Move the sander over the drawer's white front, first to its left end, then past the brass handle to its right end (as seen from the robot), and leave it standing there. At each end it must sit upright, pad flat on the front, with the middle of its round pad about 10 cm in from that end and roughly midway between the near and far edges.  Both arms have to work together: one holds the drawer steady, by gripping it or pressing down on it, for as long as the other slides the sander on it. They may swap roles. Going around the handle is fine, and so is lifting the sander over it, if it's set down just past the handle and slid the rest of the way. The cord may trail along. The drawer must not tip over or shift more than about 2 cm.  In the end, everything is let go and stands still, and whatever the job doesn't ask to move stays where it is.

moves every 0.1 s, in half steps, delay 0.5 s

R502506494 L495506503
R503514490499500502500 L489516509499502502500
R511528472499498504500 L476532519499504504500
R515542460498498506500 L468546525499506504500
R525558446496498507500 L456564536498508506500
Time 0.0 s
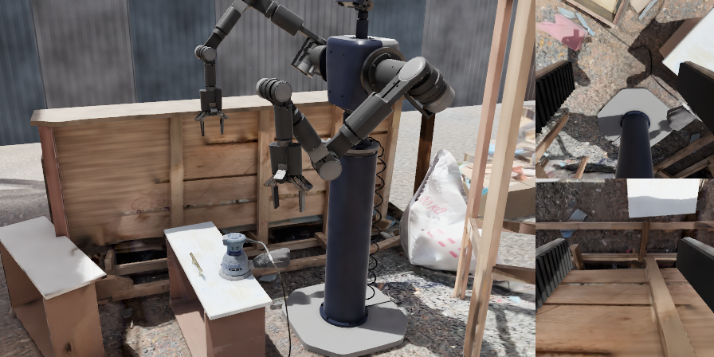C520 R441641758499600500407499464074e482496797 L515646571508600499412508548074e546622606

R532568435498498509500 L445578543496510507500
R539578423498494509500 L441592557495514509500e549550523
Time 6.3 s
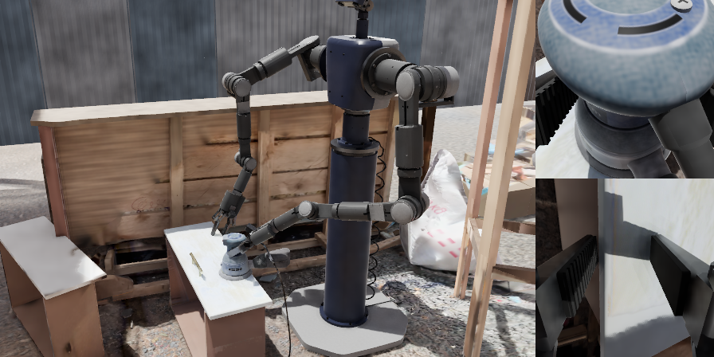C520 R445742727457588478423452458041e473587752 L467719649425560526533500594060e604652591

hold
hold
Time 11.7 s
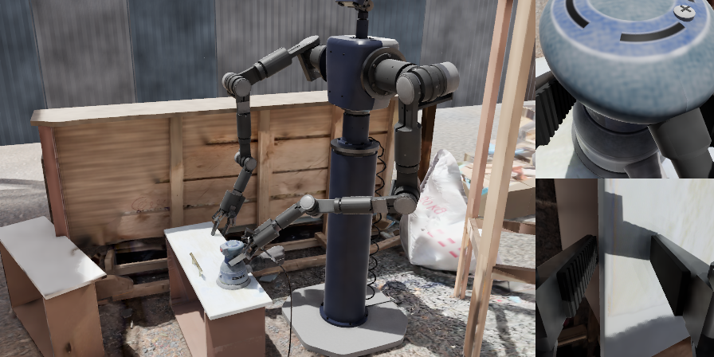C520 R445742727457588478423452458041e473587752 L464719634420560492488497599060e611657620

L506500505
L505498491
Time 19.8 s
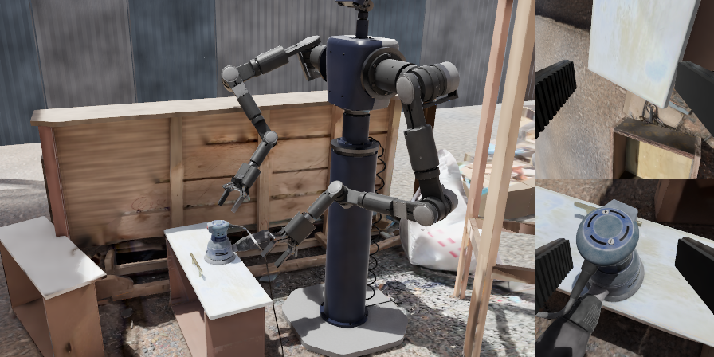C520 R458694687447571453431497573073e461578770 L500715616432569474558572537072e622653589

hold
hold
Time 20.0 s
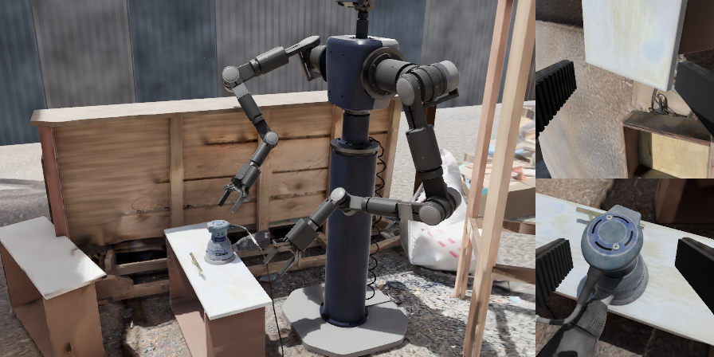C520 R458694686447571453433499574073e462579769 L502719613433568472562573529072e625653590

hold
Re505480478
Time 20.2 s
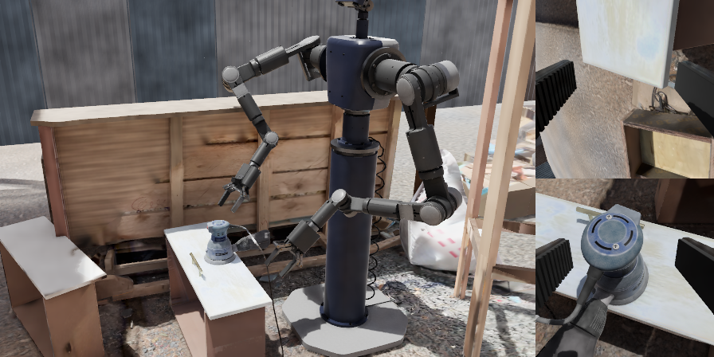C520 R458694686447571453433499574073e462579769 L503720612433568471563573527072e626653590

Re511460457
R500496497e516454448
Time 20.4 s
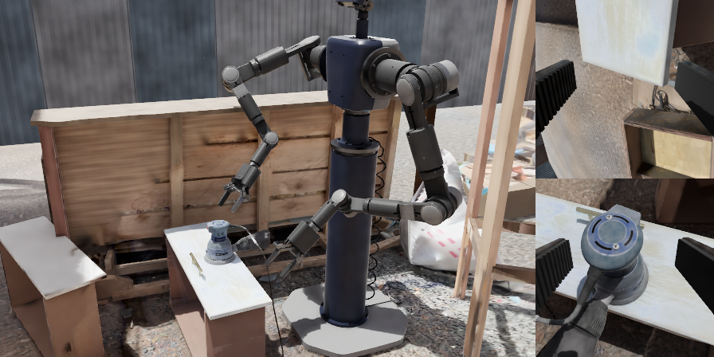C520 R458694686447571453433499574073e462579769 L503720612433568471563573527072e627653591

R498496499e520454443
Re526450436
R495498503e533448431
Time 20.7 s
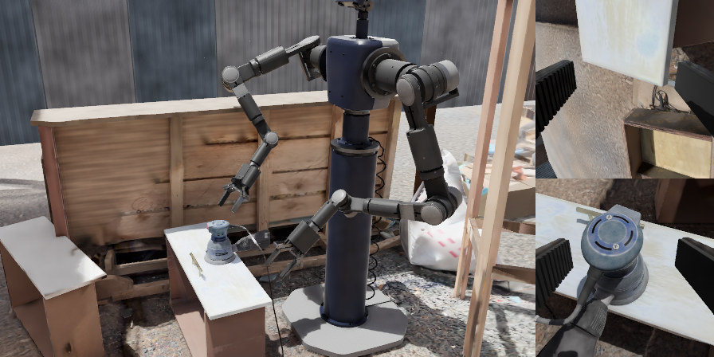C520 R458694686447571453433499574073e462578768 L503720612433568471563573527072e627653591

R495498503e538448427
R493498502e544448424
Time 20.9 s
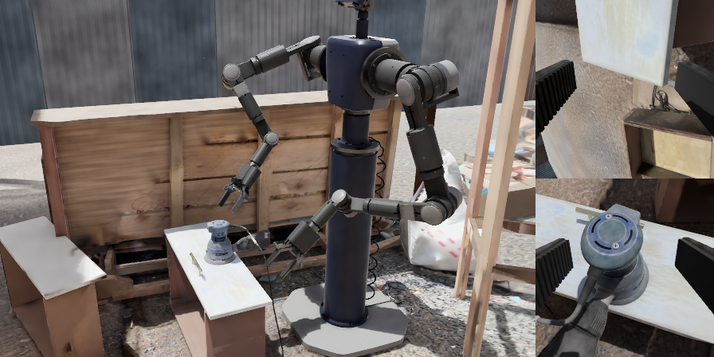C520 R458694686447570453433499574073e463575764 L503720612433568471563573527072e627653591

R492498503e548452425
R490496502e552454426
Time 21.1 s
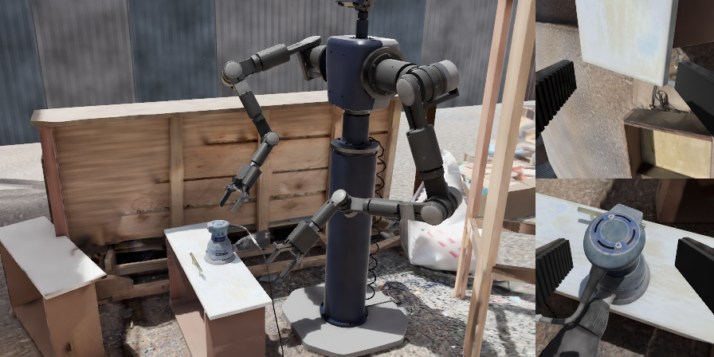C520 R459694686447570453433499574073e465571759 L503720612433568471563573527072e627653591

R492496501e558456426
R490496502e562460427
